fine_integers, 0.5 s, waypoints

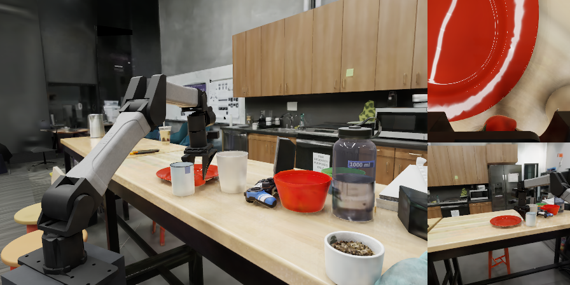R 467 30 45, 11 0 -99, 21 -98 2, 40. Camera -258 -463 268, 86 50 -13, 50 -86 -3
46666,2978,4503,31070,3337,1686,3997

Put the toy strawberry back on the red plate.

47123,2960,7588,30940,3223,2870,2951
